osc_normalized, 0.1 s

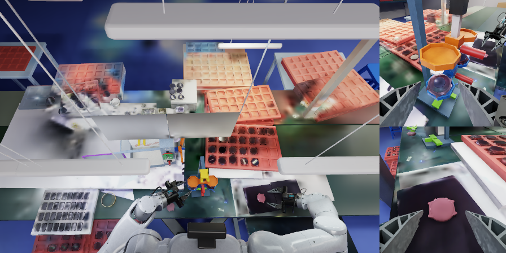R 272 -410 53, 22 76 -61, 96 -27 1, 60. L 284 61 203, 51 -71 -49, -81 -59 1, 54. Camera 30 56 1284, 49 0 -87, 1 -100 1

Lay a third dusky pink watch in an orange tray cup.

[0.006, 0.040, -0.038, 0.000, 0.000, 0.000, -0.47, 0.000, 0.000, 0.000, 0.000, 0.000, 0.000, -0.30]
